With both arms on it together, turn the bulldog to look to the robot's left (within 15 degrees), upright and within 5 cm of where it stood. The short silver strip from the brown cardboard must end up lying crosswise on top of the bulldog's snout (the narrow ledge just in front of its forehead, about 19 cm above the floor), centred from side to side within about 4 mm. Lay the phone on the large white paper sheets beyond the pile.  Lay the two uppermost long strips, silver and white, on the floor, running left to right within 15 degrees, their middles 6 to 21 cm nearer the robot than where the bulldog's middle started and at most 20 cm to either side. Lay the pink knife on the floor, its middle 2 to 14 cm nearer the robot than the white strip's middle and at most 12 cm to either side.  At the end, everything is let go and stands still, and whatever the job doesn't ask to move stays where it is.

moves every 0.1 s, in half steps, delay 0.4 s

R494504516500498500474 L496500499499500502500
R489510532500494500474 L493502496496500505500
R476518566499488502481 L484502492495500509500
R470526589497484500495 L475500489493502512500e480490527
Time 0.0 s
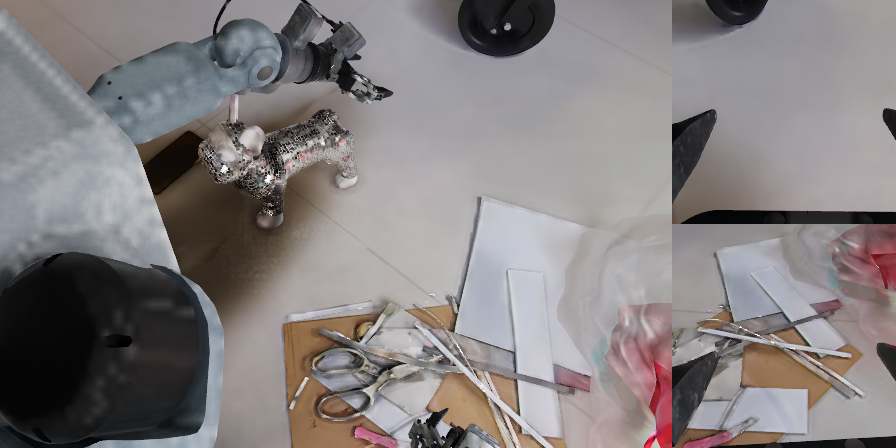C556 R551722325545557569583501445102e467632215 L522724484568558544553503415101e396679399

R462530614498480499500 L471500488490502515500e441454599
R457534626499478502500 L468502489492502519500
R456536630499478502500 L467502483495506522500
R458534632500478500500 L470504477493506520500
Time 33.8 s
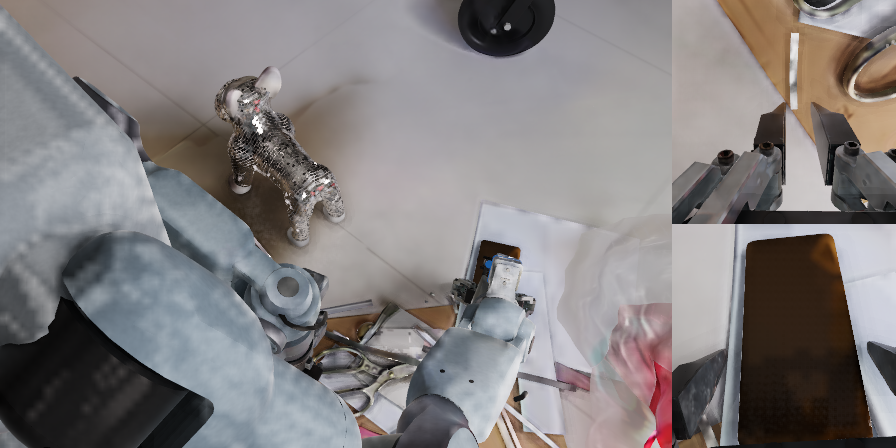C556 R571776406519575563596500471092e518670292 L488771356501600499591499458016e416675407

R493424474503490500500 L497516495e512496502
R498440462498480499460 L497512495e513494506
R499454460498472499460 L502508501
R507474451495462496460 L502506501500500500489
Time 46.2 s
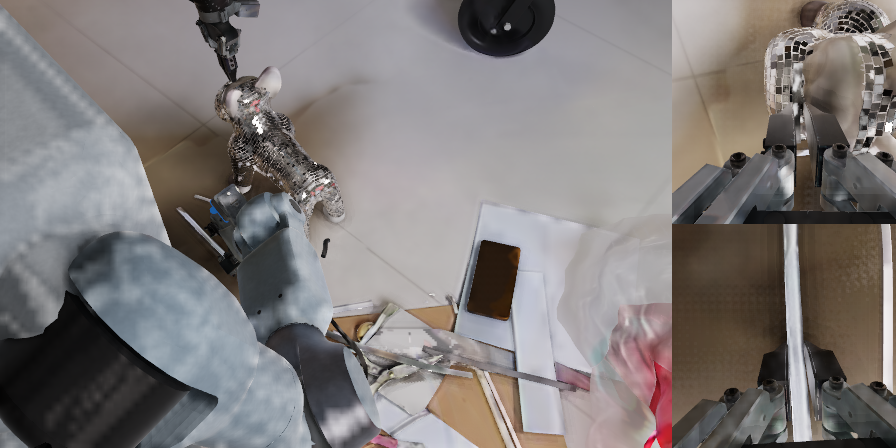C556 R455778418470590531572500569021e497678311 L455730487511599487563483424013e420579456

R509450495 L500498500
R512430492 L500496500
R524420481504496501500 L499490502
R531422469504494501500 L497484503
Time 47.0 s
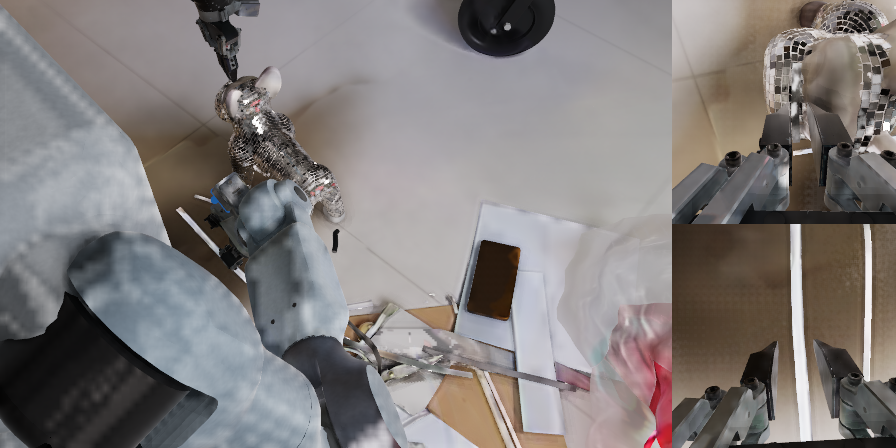C556 R460764411470591530570500571026e506675301 L455729487511598487562483424011e420578455

R589488400503478503500 L468466513500498500528
R586488400503478503500 L467470509500498500510
R591488401503478503500 L472478505
R589490400503476503500 L481484505e472490503
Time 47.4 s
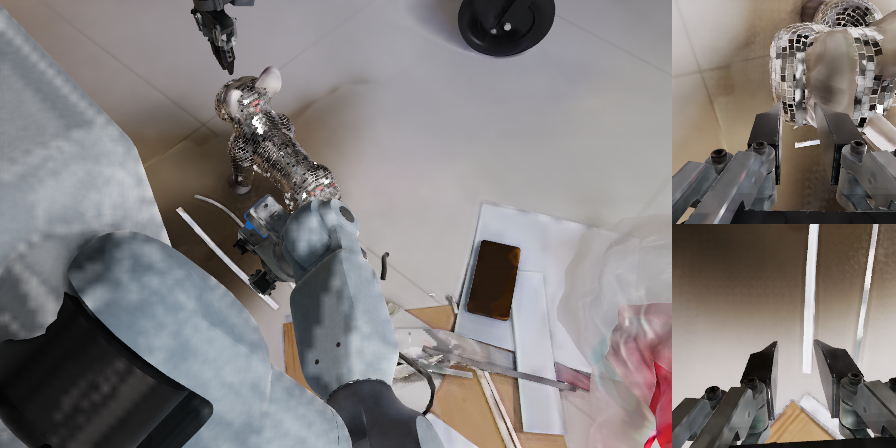C556 R474759393463589526559501580026e517669286 L452723488511598486562482424039e417574455

R592494402502478501500 L490492502e477498502
R592498402502482501500e519456443
R595508402502488501500e509462445 L504498498
R593520401500492500500
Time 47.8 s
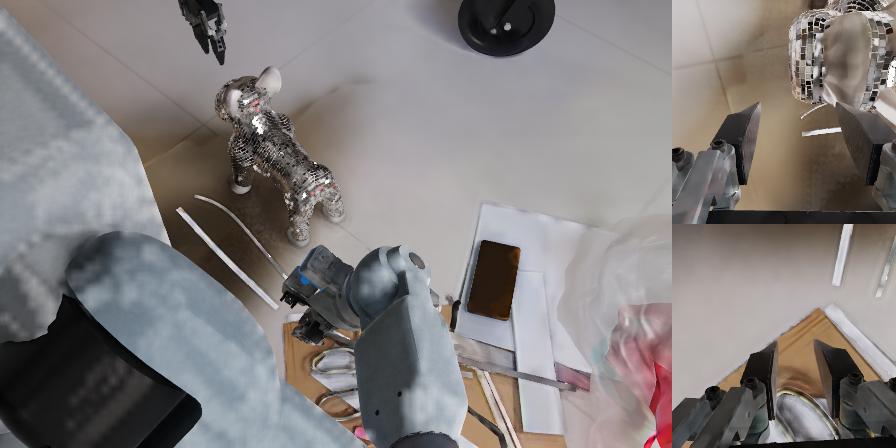C556 R490757371456587521544501590026e527658271 L447719490511598486563483424049e413570455

R584528409
R579530420
R557522444
R542514462
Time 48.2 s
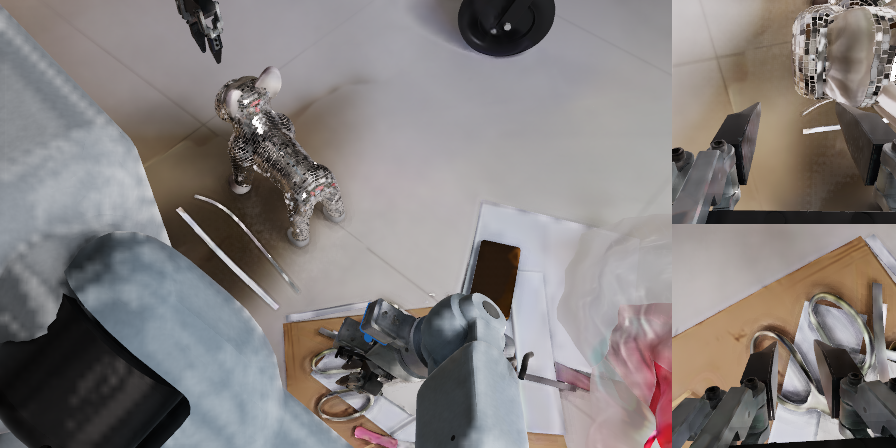C556 R508759351453587517533500594026e531650261 L447718490511598486563482424049e411570455

R519504487
R510500498
R502498504
R502498504
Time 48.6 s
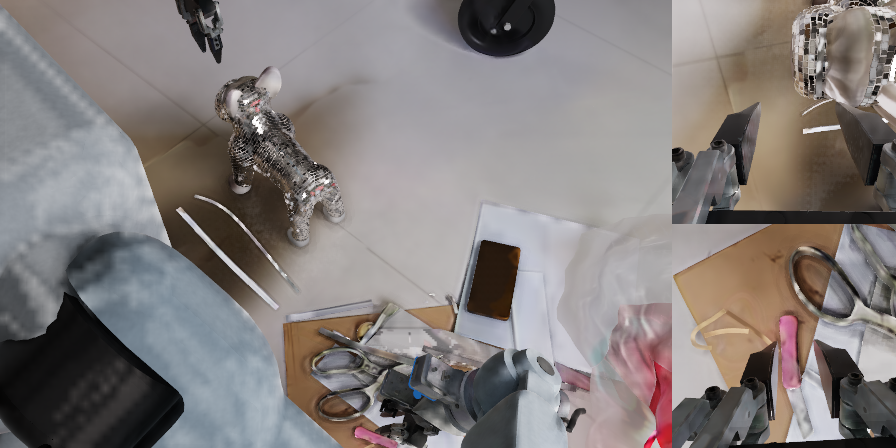C556 R519764338453587516533500595026e531646257 L447718490511598486563482424049e411570455

hold
hold
hold
hold
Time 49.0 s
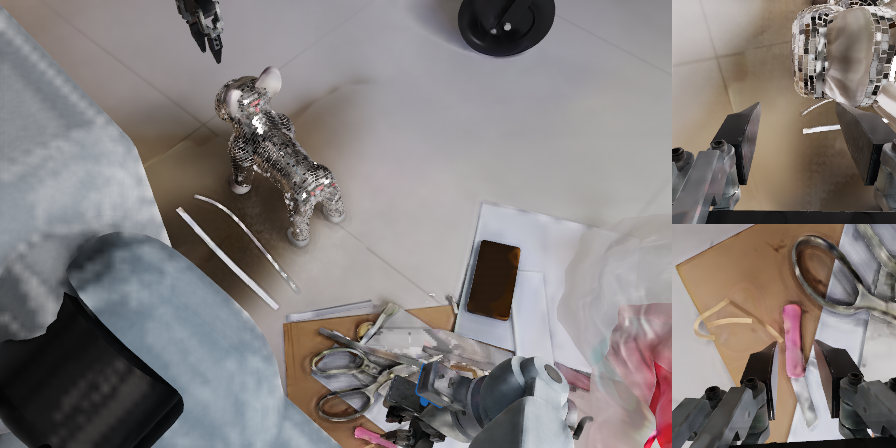C556 R520764337453587516533500594026e531646257 L447718490511598486563482424049e411570455

R495508503
R491516505
R479530506
R472542505
R465548505
R468548504
R476538504
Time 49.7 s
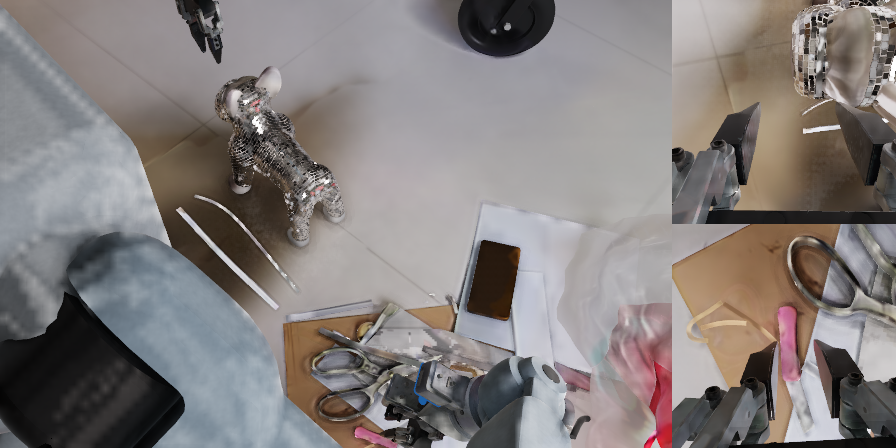C556 R519766339453587517534499594026e531648258 L447718490511598486563482424049e411570455

R483528502
R490516499
R491510498
R493508496
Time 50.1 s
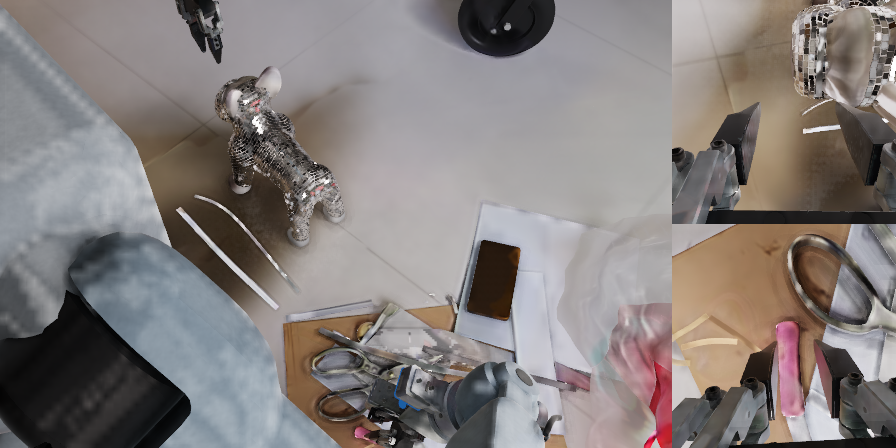C556 R514775341453587517534500594026e529652261 L447718490511598486563482424049e411570455

R493508496
R493508496500498500474
R493508496500498500474
R497508497498498499483
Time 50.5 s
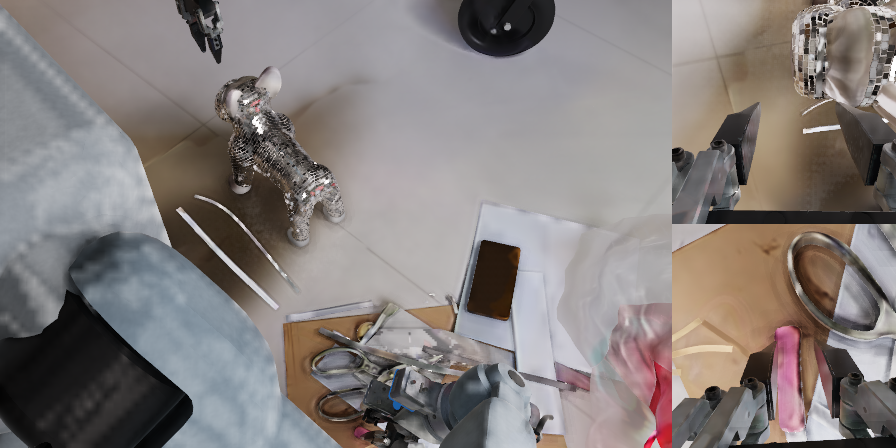C556 R513776341453587517534500594026e528653262 L447718490511598486563482424049e411570455

R495506491
R495502493
R495502493
R495504493
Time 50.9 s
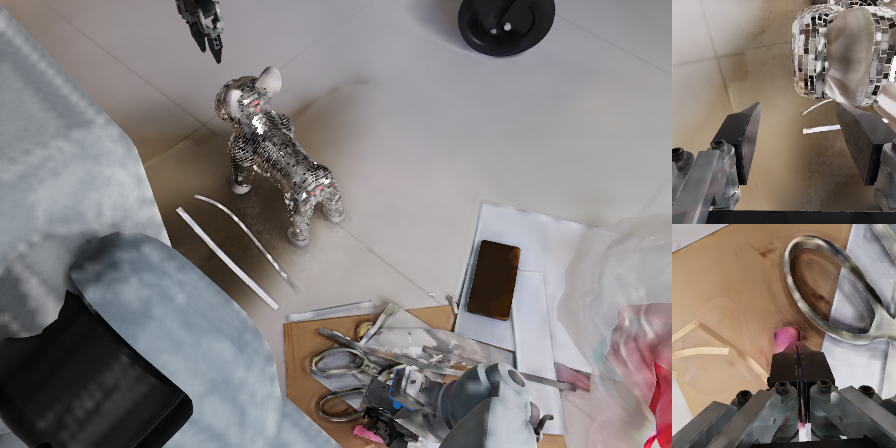C556 R513776342453587517533499594000e528654262 L447718490511598486563482424049e411570455

R495504493
R497502495
R498494496
R498484496
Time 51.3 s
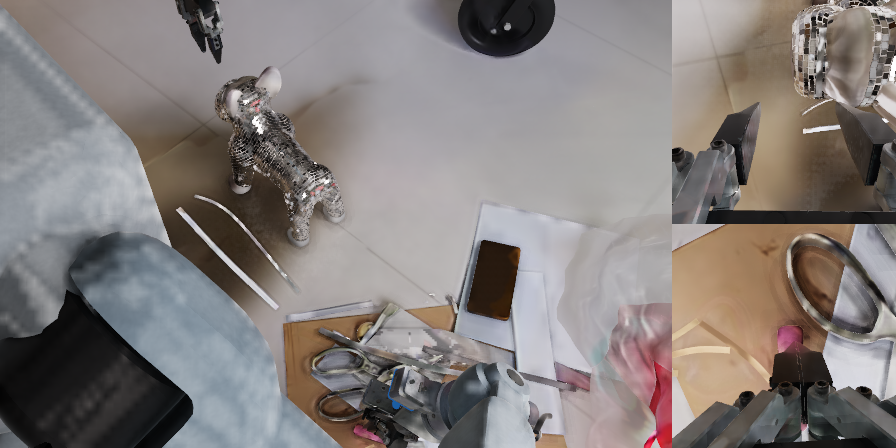C556 R513776341453587517533499594000e528654262 L447718490511598486563482424049e411570455

R500466500
R499450507
R501442511
R503440513
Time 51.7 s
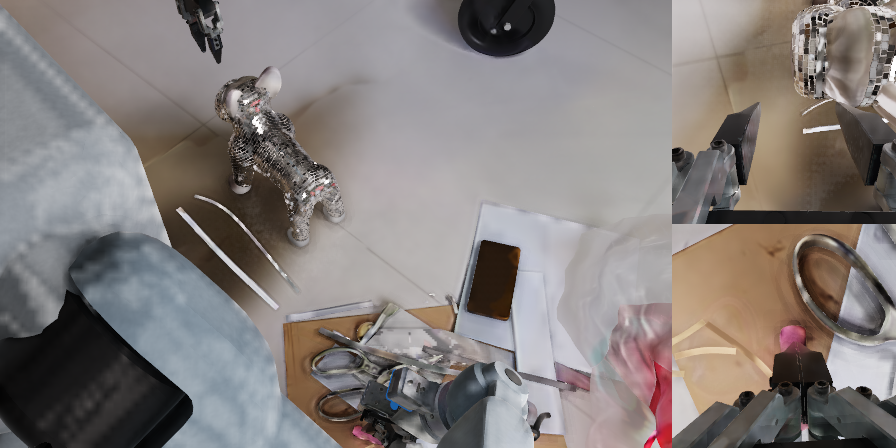C556 R512776340453587515532501595000e528652261 L447718490511598486563482424049e411570455

R504452511
R505466512
R504482511
R504490511
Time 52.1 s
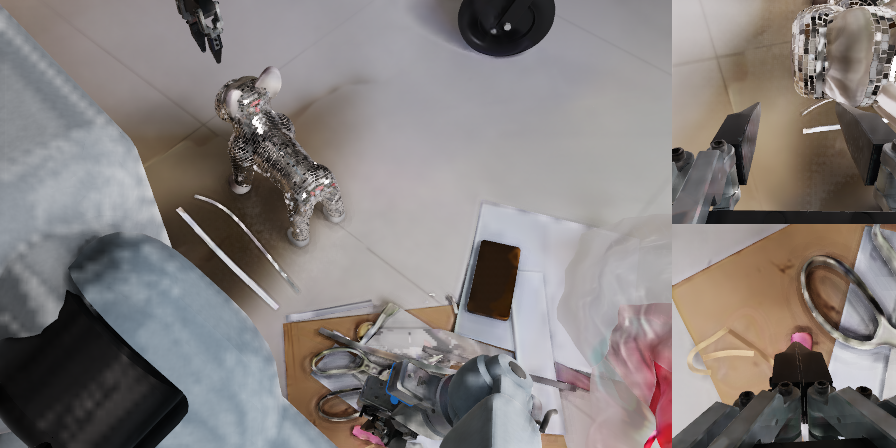C556 R512766339453587515532501595000e530649257 L447718490511598486563482424049e411570455

R504494508
R504494508
R504494508
R505494509
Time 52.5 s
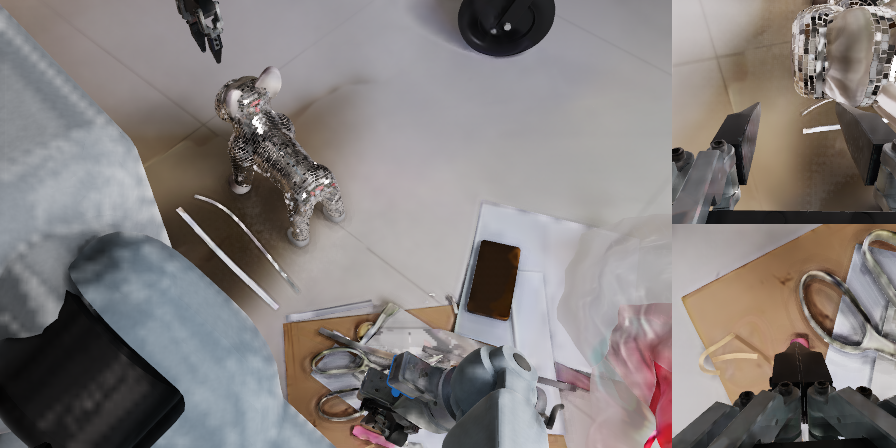C556 R512763339453587515532501595000e530646256 L447718490511598486563482424049e411570455

R503496505
R503498503
hold
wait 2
R504502501498500496525
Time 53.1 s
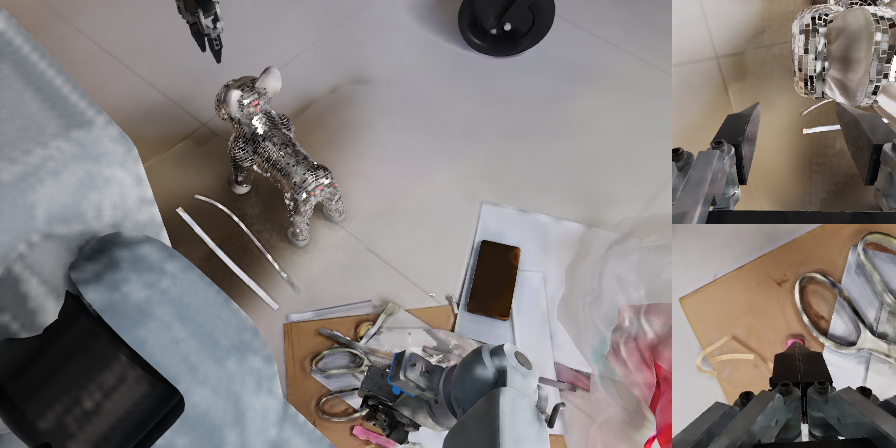C556 R512762340453587516532500595000e531646256 L447718490511598486563482424049e411570455

R508504499496500492525
R515506494496498483520
R519510490492498478506
R523512488490498471500
R525514489490496465500
R519512490489496470500
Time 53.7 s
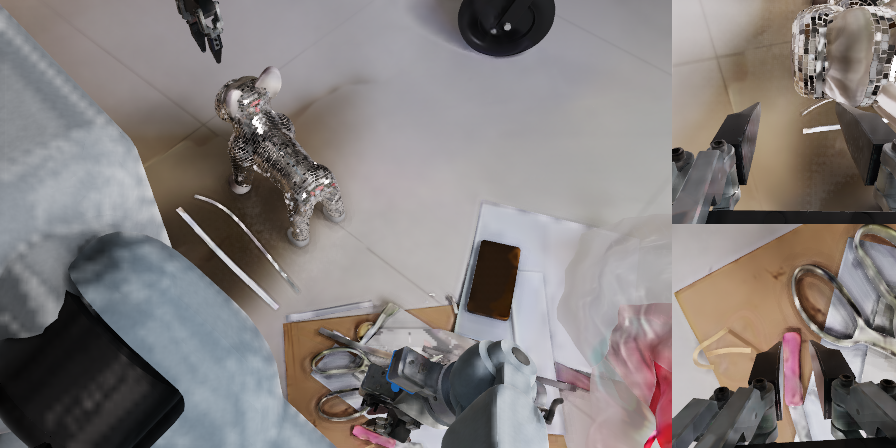C556 R515763340459590514533500595024e531646255 L447718490511598486563482424049e411570455

R514510493492496475500
R510506498494496482500
R503506497496498489500
hold
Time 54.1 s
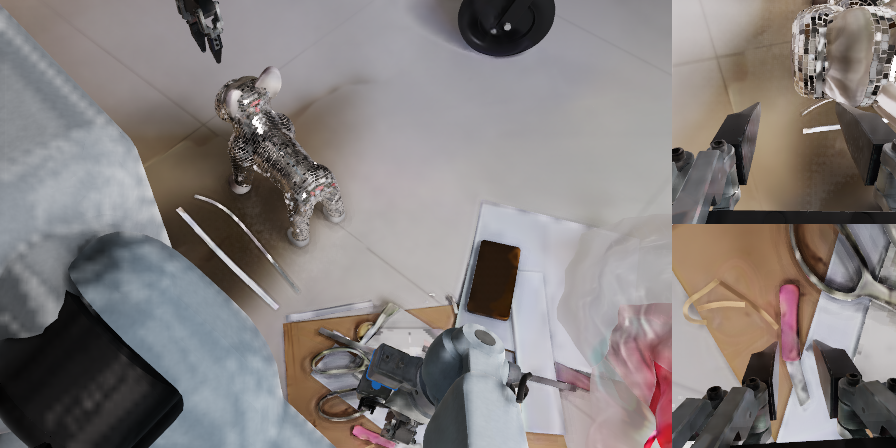C556 R522766337481598506532500595024e531645255 L447718490511598486563482424049e411570455

R496502499
hold
hold
hold
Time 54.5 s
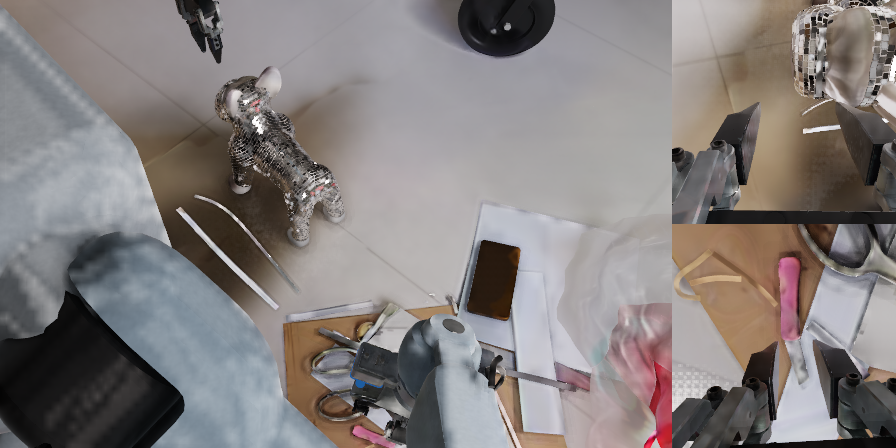C556 R524767337490599503531500595024e531646256 L447718490511598486563482424049e411570455

hold
R496506499501500506500
R494510501503500513500
R497520500506502521500
R498528499509504526500
R501532496506504521500
R502534494501504511500
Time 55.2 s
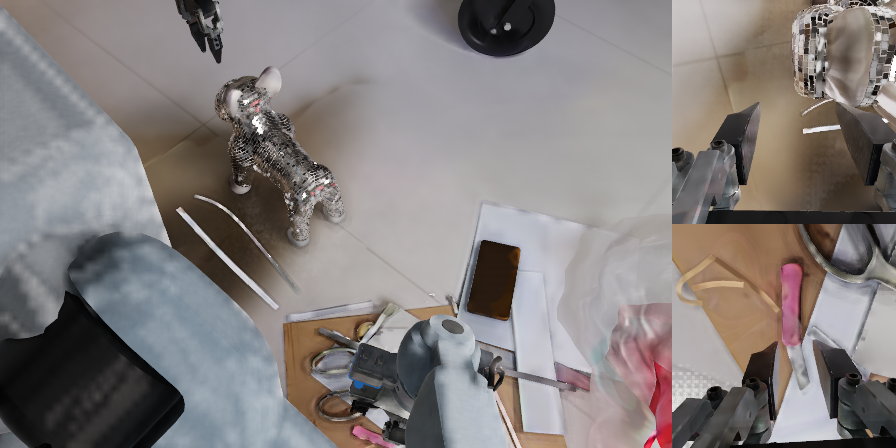C556 R522768337485599504530500595024e531647256 L447718490511598486563482424049e411570455

R497526500
R497522500
R496518499
R496516499
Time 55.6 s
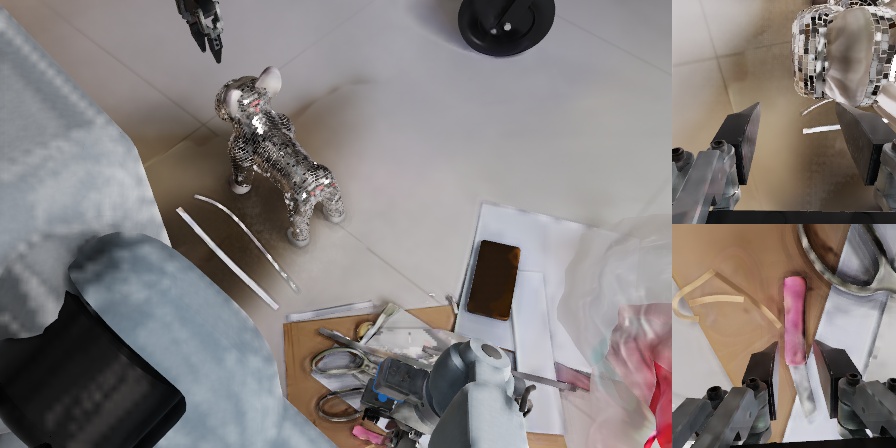C556 R521773337472595509531500595024e530648257 L447718490511598486563482424049e411570455

R497512497
R498508496
R498506496
R500504497
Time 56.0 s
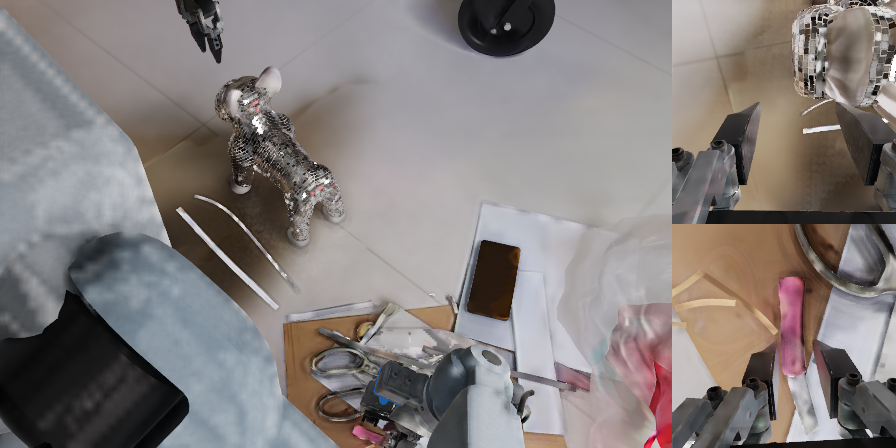C556 R520776338471595510532500595024e529650259 L447718490511598486563482424049e411570455

R500502497500500500475
R500502497500500500475
R500502497500500500484
R500500497500500500484
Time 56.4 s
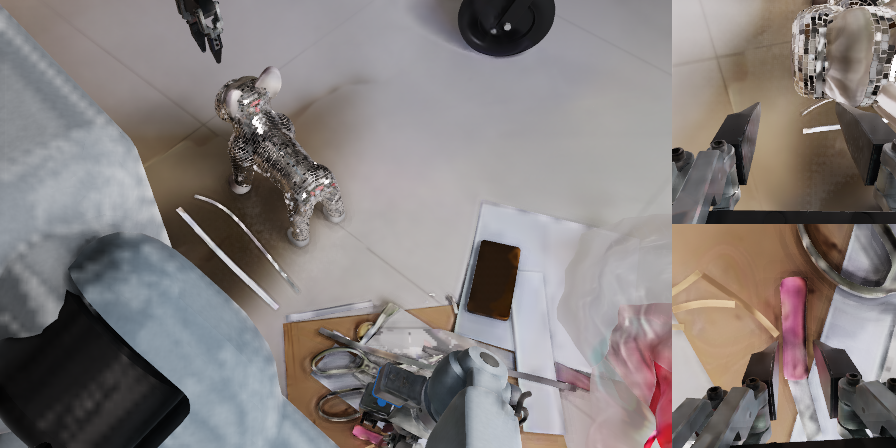C556 R520777338471595510532500595024e529651259 L447718490511598486563482424049e411570455

R500500497500500500484
R501500498
R501502498
R501500498
R501500498
R500496500
R500490500
R500470500
R499454504
R501442508
R501436511
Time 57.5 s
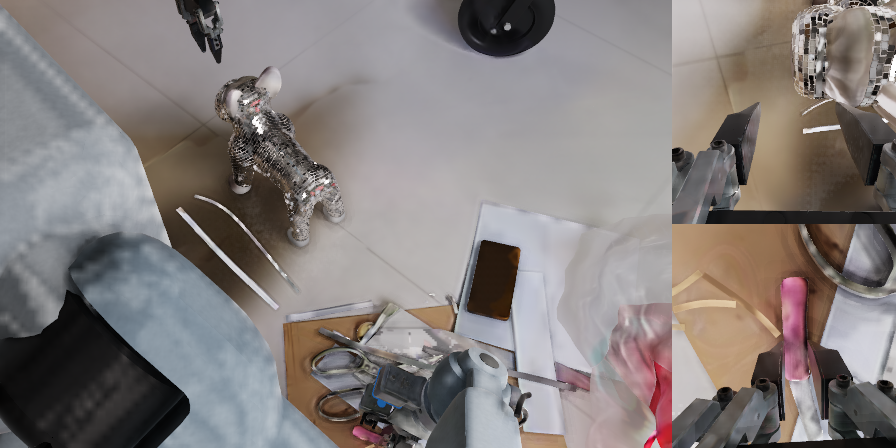C556 R520777337471595509532500595017e529650259 L447718490511598486563482424049e411570455

R503446513
R501460514
R499480510
R502490510
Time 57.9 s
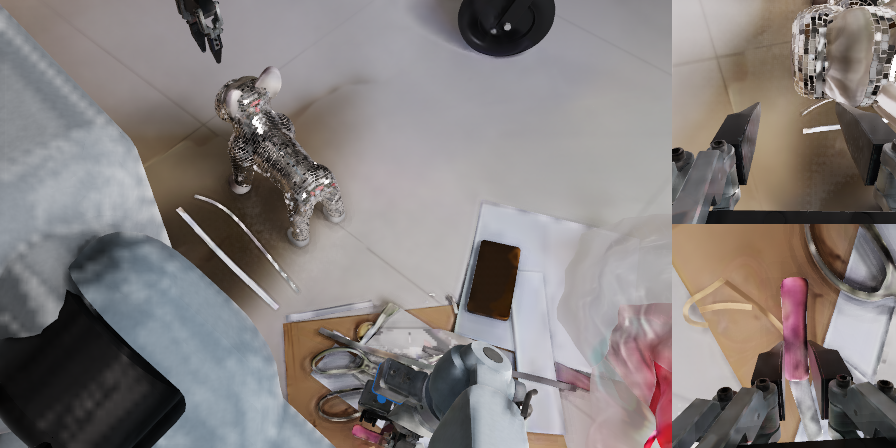C556 R519767336471595508532501595017e530646255 L447718490511598486563482424049e411570455

R502494507
R502494507
R502496507
R501498506
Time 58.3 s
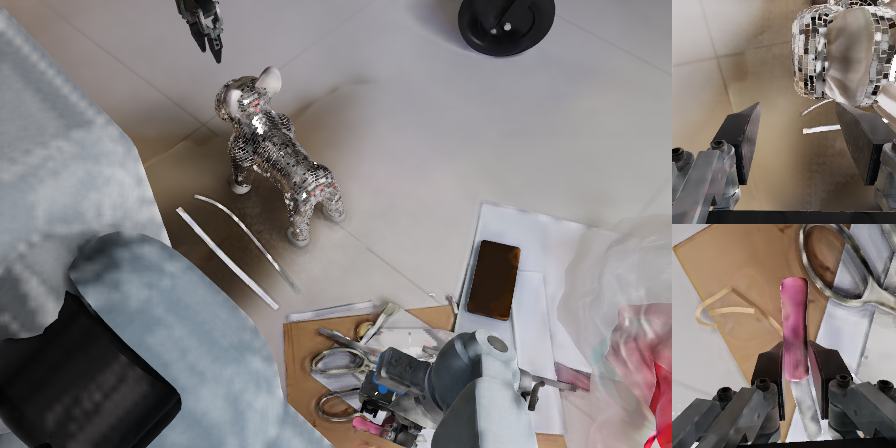C556 R519763336471595509532501595017e531643254 L447718490511598486563482424049e411570455

R500498503
hold
hold
hold
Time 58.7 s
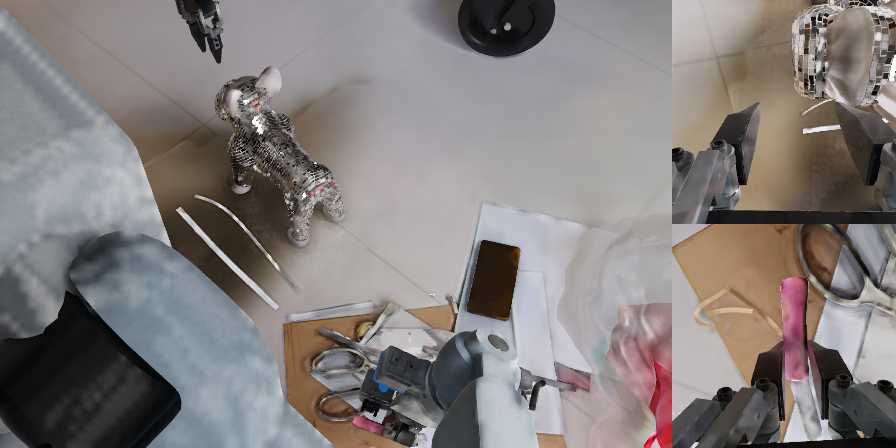C556 R519763337471595509532500595017e531644254 L447718490511598486563482424049e411570455

hold
R487500513500504500490
R477500525500506500490
R445500550502510501490
R424500566502516501490
R401500584502520501490
R396500590500522503490
R389500595500520503490
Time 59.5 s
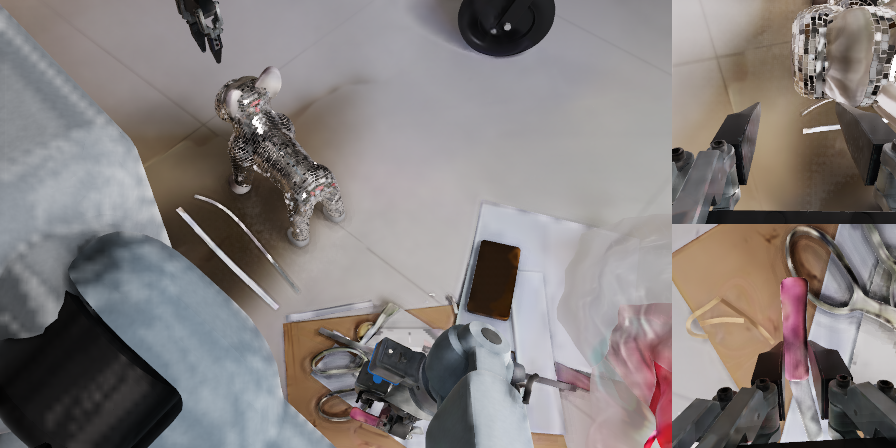C556 R516763342473596511537500593017e530647256 L447718490511598486563482424049e411570455

R393502593502520501490
R392502592502522501490e431576554
R392502589500522503490e416576557
R390502591500524503490
